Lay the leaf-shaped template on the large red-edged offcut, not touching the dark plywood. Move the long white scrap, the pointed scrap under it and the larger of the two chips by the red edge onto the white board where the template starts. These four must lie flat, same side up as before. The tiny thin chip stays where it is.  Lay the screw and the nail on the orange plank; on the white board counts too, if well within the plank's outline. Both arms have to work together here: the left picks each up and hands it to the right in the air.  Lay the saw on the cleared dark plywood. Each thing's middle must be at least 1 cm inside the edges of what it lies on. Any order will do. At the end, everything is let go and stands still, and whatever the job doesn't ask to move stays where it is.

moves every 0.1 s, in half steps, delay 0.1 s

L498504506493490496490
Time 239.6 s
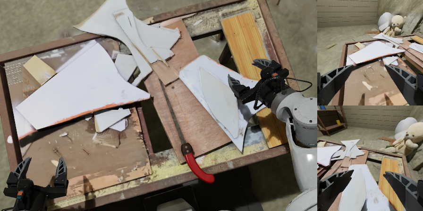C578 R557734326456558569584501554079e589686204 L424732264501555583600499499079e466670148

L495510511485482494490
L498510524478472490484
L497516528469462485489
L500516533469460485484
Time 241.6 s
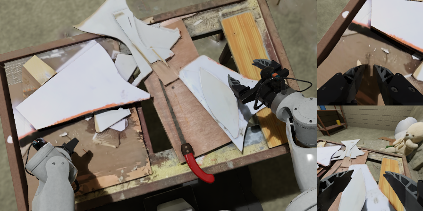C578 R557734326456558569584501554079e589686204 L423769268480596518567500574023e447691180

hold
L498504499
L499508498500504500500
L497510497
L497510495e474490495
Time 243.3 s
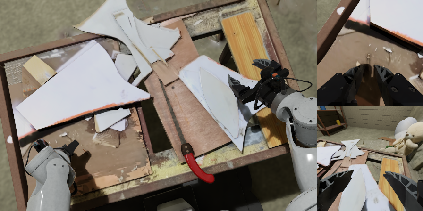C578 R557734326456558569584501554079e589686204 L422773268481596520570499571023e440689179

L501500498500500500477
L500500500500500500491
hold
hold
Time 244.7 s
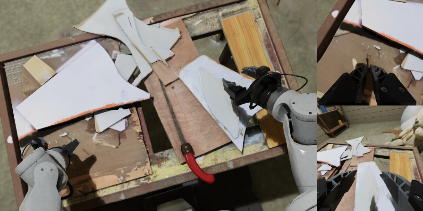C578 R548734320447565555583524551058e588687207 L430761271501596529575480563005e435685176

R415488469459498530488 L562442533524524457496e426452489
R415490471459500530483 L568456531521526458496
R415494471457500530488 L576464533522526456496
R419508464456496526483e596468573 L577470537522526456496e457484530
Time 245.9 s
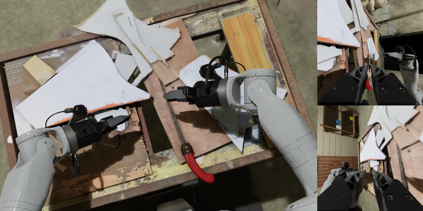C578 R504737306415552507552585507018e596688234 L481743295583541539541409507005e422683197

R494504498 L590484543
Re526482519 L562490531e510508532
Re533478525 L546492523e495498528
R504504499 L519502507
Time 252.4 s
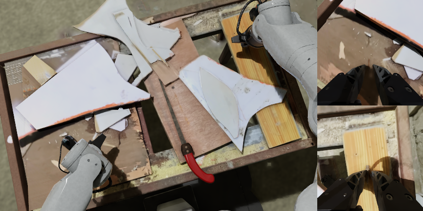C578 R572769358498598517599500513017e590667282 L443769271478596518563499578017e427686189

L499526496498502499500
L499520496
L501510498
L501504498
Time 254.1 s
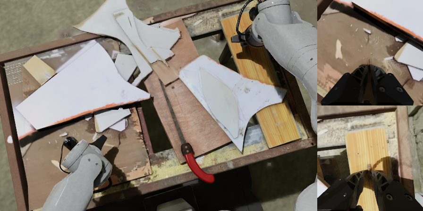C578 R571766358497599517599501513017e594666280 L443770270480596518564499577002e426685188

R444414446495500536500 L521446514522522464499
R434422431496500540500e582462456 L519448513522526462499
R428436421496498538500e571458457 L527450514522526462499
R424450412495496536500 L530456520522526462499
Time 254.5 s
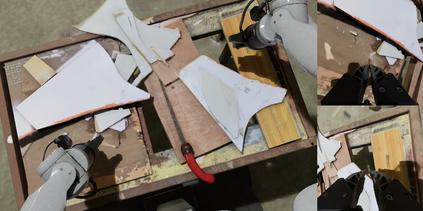C578 R558749347471595514596527512017e608661272 L449759274509594533572471563002e417675182

R416456411494498538500 L534462519520526462499
R414464411494500538500 L536468522520524462499e489486495
R410468410494498540500 L538474522521524460499e499502502
R406476409494498540500 L541478525521524460499
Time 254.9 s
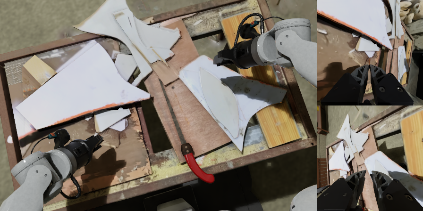C578 R539740330445583511583554511017e616657265 L459751279544579543568440541002e412669181

R405482413492500539500 L540480529520524462499
R403490414492498537500 L544482530521526460499
R399494419492498537500 L543486532523526461499
R410504433494498531500 L556486540516518469499
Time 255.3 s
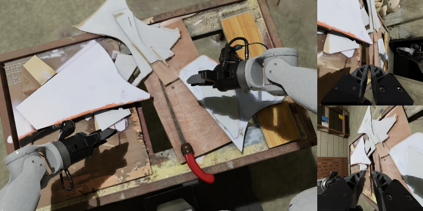C578 R518735314423564509564576509017e617659260 L469745285574553542552416516002e414674187

R422514450494498523500 L569486545511514476499e518532565
R443516472495500511500 L585480554507508487499e524530558
R460516485 L590486559
R483510495 L589482553
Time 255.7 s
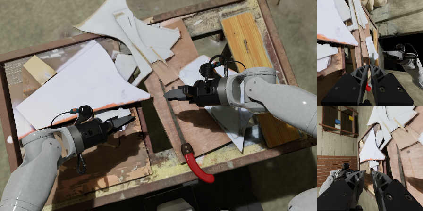C578 R503738306415553506553584507017e613667258 L487743296583540539541409506002e420682199

R494504498 L576486543
L550492530
L536494522e503502528
L515498512e493496519
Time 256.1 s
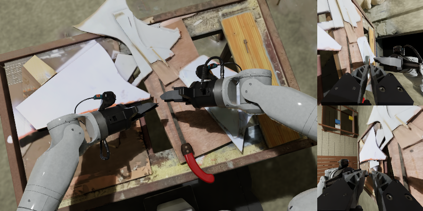C578 R502738306415553506553585506017e612668258 L499740303583539540540408506002e426687205

L504502501
L496504499
hold
hold
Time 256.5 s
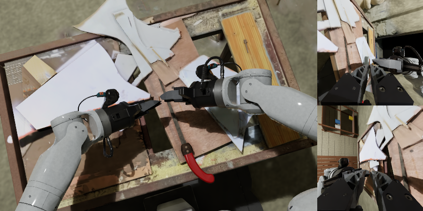C578 R502738306415553506553585506017e612668258 L500740304583539539540409505002e425686207

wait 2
R489508503
R478518505
R477516502
R481512501
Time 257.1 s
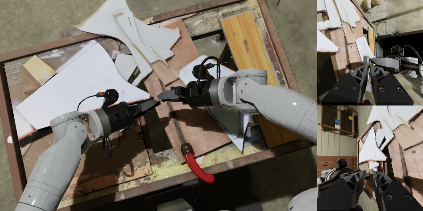C578 R500740306415553506553584507017e610670259 L499741303583539539540409505002e425686207

R489506501499500502483
R496502499499500502483
R500500500500500500495
hold
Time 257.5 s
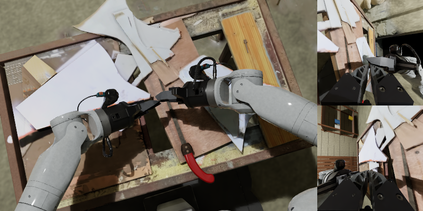C578 R498742307415553506553585506002e608672259 L499741304583539539540409505002e425686207

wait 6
L500500500500500500514
L500500500500500500513
L500500500500500500508
hold
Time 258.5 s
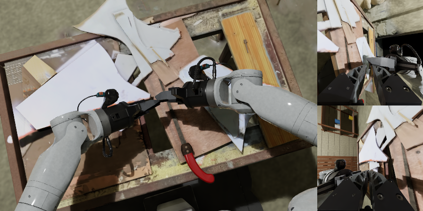C578 R498742306415552506553585507002e608672259 L499741303583539539540409505013e424686206

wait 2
L478492490
L456484478
R524490502 L430486469503506519500
R549480503 L415490461508514539500
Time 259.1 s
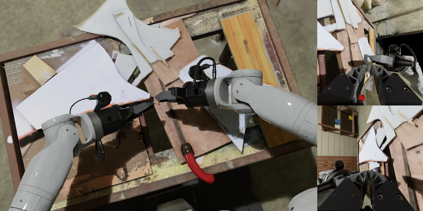C578 R498741306415552506553585507002e609671259 L493740300582542538544410505013e421683204

R587482517503500482498 L406492463512516549500e430430477
R613488528505500464498 L409498461511516551500e435428481
R621492543507500458498 L411506460511518553500
R620500548507498458498 L413508460509518550500
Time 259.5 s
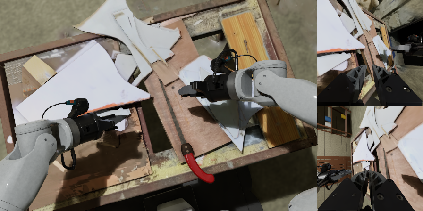C578 R520739312428569508569572508002e617660259 L470741291563570534576436491013e407668198

R618508556507498458498 L413512460509518550500
R617514560507500458498e508482502 L414518458509518552500
R615524564506502460498e499496504 L418520458509518550500
R612534561506502460498 L422522461508518548500
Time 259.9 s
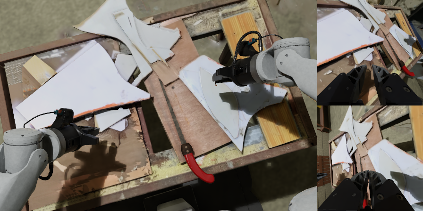C578 R542742321449585510586550512002e620654261 L452744284539586533592467478013e401658194

R606544559507500458498 L433520464506514539500
R601550558506500460498 L446518469506510533500
R591562553506502462498 L463514476502508523500
R584570549504502462498 L480510482500506515500
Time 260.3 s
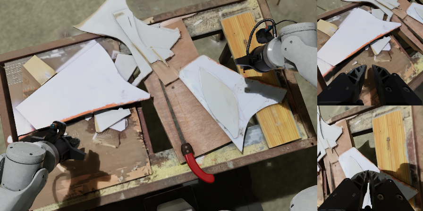C578 R568753336480597516598518513002e616658264 L437748278515593535595497468013e398651191

R557572534502500469498 L489504493502504507500
R537570524502500476498 L501502496
R518556511501500488498 L503500497
R505542503e481506518 L505500497
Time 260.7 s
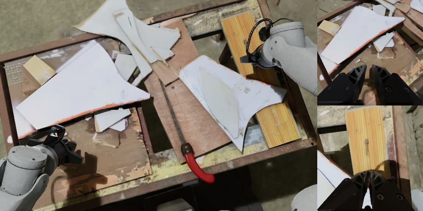C578 R577765341497598517599501513002e609664268 L435749277512593536594500467013e398650190

R504522501e493498513 L504500499
R502506499
R499500502500500500516
R500502500500500500516
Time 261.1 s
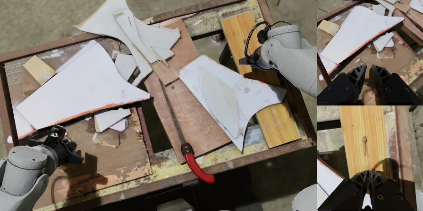C578 R577769341498598517599500513004e607664270 L435749277513593536594500467013e398650190

R500502500500500500511
hold
hold
hold
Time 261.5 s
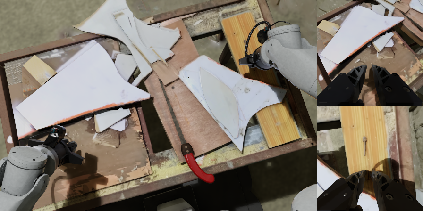C578 R577769341497598517599500513017e608663269 L435749277513593535594500466013e398650190

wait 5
R499476496
R498454493
R485430471510494503500
R473418447519488505500
R461440413523484506519
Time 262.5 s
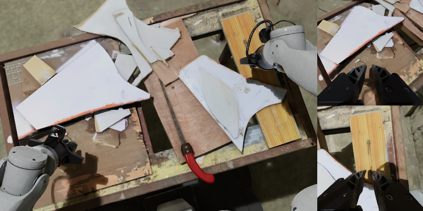C578 R575759338496597523599501515017e614658266 L435749277513593535594500466013e398650190

R454462395525482507519
R450492377521480506524
R450510375521482506516
R451528379519484505522
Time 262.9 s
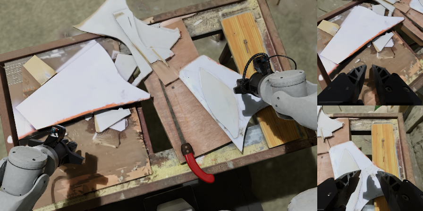C578 R565751320487590542596501527045e624647256 L435749277513593535594500466013e398650190

R456538385517484505516
R465546408515488506522
R473550424511490505515
R487546455504496501508
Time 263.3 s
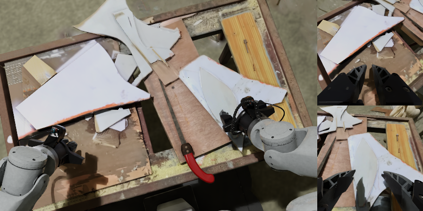C578 R555759300478580555593500538077e625651252 L435749277513593535594500466013e398650190

R497540474
R499518496
R501506496
hold
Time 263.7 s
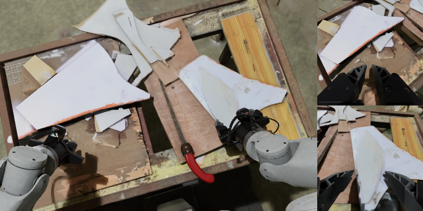C578 R555764297478581554593500538078e623655250 L435749277513593535594500466013e398650190

hold
R504514499
R508526500
R509528498
R505524497
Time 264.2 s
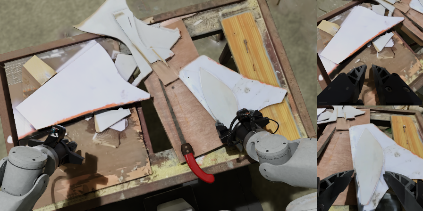C578 R555767297478581554593500538078e623657250 L435749277513593535594500466013e398650190

R502512499
hold
R500502500500500500460
R500502500500500500460
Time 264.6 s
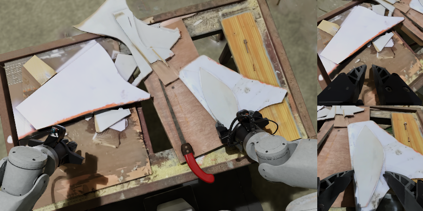C578 R556769297478581554593500538071e622658250 L435749277513593535594500466013e398650190

R502502499501500498460
R502500499501500498460
R502502499498500499460
hold
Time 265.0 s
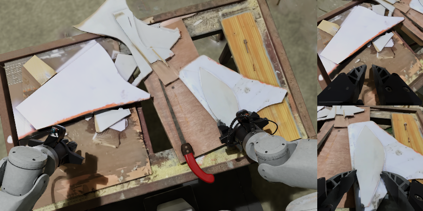C578 R556769297478581555593500538063e622658250 L435749277513593535594500466013e398650190

hold
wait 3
R498476499
R491452502
R457426515502488501490
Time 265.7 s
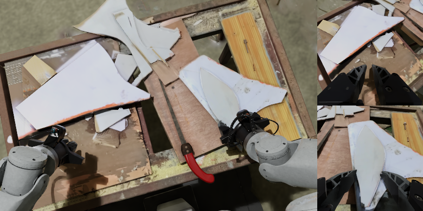C578 R555765296478582553593500538063e623656251 L435749277513593535594500466013e398650190

R427414524502476501490
R401420538501468502490
R387436542502464501490
R376452546503464503490
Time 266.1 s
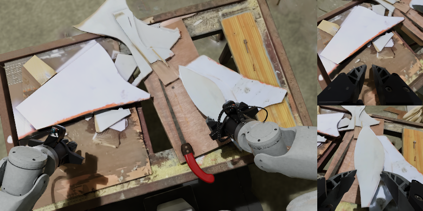C578 R539752300469584545582499558063e621656255 L435749277513593535594500466013e398650190

R370462546503464505490
R374474547501464502490e439568534
R374480547502464501490e428568539
R374488547501466502490
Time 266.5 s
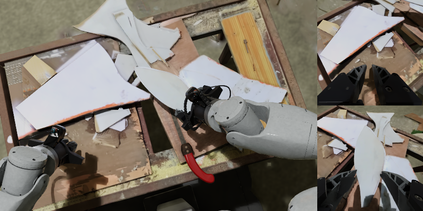C578 R516749306459584535565500576063e612665261 L435749277513593535594500466013e398650190

R372492547501464502490
R377502544502464501490
R376508546502464501490
R379518544502464499490
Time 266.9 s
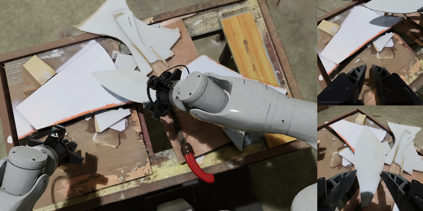C578 R491750313450584521542502591063e593673273 L435749277513593535594500466013e398650190

R380522545502464499490
R388532541502464499490
R398540541502466499490
R423548531502474499490
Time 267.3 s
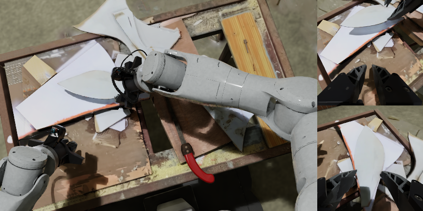C578 R464758320446584504513503599063e565672285 L435749277513593535594500466013e398650190

R445550527503480497490
R473546516503490497490
R487532511
R497518503
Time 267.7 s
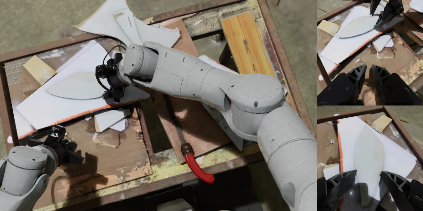C578 R457767324447584501505501600063e548670285 L435749277513593535594500466013e398650190

R497506497
hold
hold
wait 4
R500500500500500500514 L501512504511500497505
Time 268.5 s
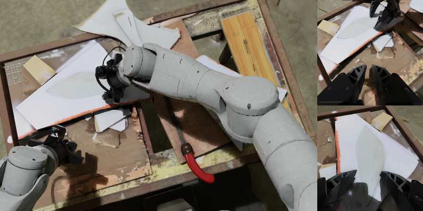C578 R457768323447585501504501600063e546671285 L435749277513593535594500466013e398650190

R500500500500500500513 L502522509523500492505
R508474502500500500510 L501544502535500486506
R516448502 L502556509546500483500
R555426512500506500500 L503566503544500483506
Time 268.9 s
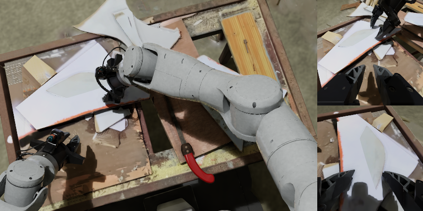C578 R458763323447585501504502600074e553670286 L437754283522576561594500466021e400653188

R589420515500510500500 L502564507544500483505
R615434518500518500500 L502554509539500486505
R622446518500524500500 L498546508532500488500
R629462512497526497500 L498536514519498493500
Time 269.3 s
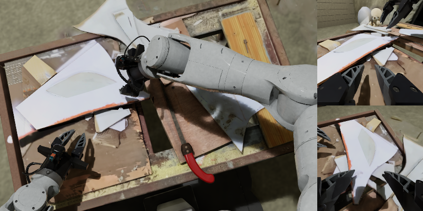C578 R480750326448585507517502599074e577666287 L438763286531550581594500465027e407665187

R632470510497526497500e613494456 L498532516507498498500
R633476513499528498500e605492447 L500510515
R636482511499528498500 L499504504
R636484511497528495491
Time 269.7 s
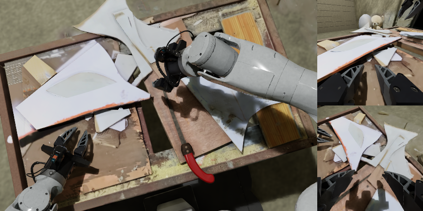C578 R503745328451586515533502594074e597663280 L438767288531547583594500466027e411671188

R637486514499528496491
R638488512499528496487
R640492510497528495491
R638492512499526496487
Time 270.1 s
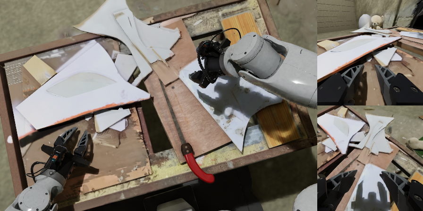C578 R534742331458588524554503584059e614653269 L438767288531547583594500465027e411671188

R639494514499528496491
R640496512497528495488
R640496512500528494491e536452460
R640498512500528494487e528454464
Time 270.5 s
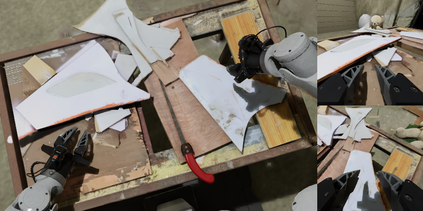C578 R561740335466588532569501572043e624643262 L438767288531547583594500465027e411671188

R638502510497528495491
R622502510497524495487
R603498511499520496491
R573500505499514498487
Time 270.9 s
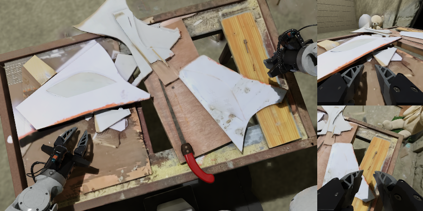C578 R582740337473589535580501560028e627636257 L438767288531547583594500465027e411671188

R555502502499510498491
R529502499498504499495
R513500499
R504500499
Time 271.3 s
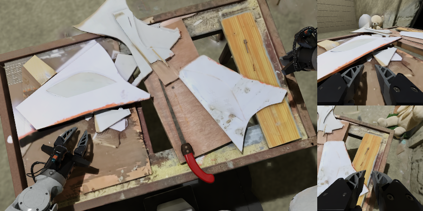C578 R591740337475590536583501556018e628633256 L438767288531547583594500465027e411671188

hold
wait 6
L506510516500498500500
L513520530500494500500
L515520537500494500500
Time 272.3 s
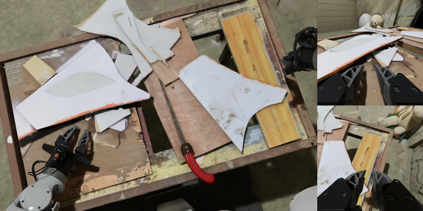C578 R591740337475590536583500556018e628633256 L439769290529547583594500467027e412673189

L512520534500496500500
L507514529500496500500
L505512522
L501506513
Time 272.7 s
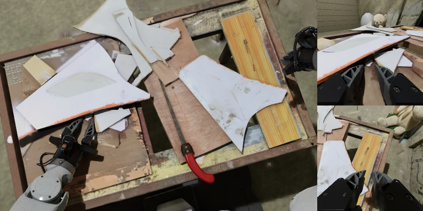C578 R591740337475590536583500556018e628633256 L442772296527547584595500470027e416678193

hold
L501500498500500500473
L502500499500498500473
L501500498500498500484
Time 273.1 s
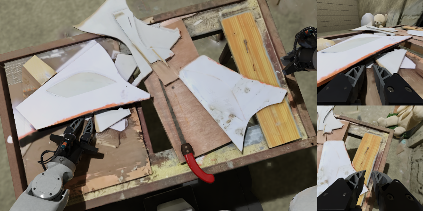C578 R591740337475590536583500556018e628633256 L441773298526547584596500471017e417679194

L502500499500500500484
L501500498500500500484
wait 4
L506492487
L511484474
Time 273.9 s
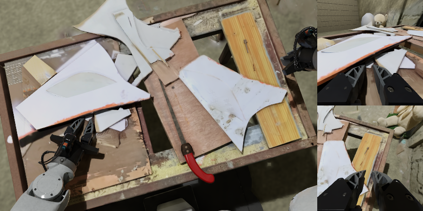C578 R591740337475590536583500556018e628633256 L442772296526547584596500471017e416678193

L529460485
L543438501
L570422525502508499490
L587422538502512499490
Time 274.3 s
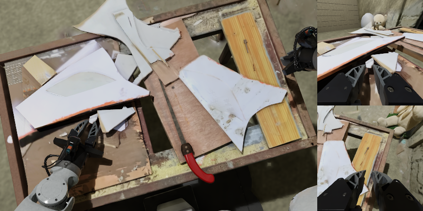C578 R591740337475590536583500556018e628633256 L448764295526549583595500470017e413674190

L599428549504514499490
L604438552502516499490
L609450556503514497490e535540524
L610454560505514497490e546548531
